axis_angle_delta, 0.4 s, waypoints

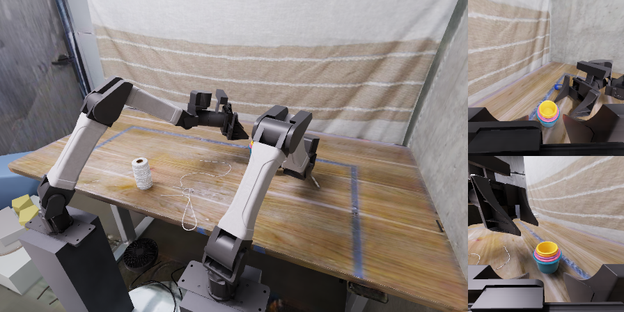R 521 -216 27, 52 85 -8, 85 -52 -4, 73. L 527 -114 110, 54 -82 -20, -83 -55 0, 74. Camera -293 -387 539, 80 30 -53, 35 -94 0

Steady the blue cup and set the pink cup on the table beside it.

right position: 0.7 0.4 1.0; rotation: -0.05 -0.90 0.43 1.4; gripper: 7.4
left position: 0.9 -1.4 -2.0; rotation: 0.53 0.72 0.44 0.7
